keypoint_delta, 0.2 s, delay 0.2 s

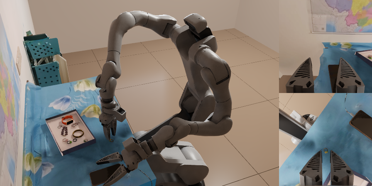R -154 1017 1080, 0 100 0, -52 0 -85, 36. L -164 965 785, -87 38 -31, -33 0 94, 119. Base. Camera 1060, 0 56 83, 100 0 0

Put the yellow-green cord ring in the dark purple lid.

R500508500502501504498501496 L500500500500500500500500500 B500500500
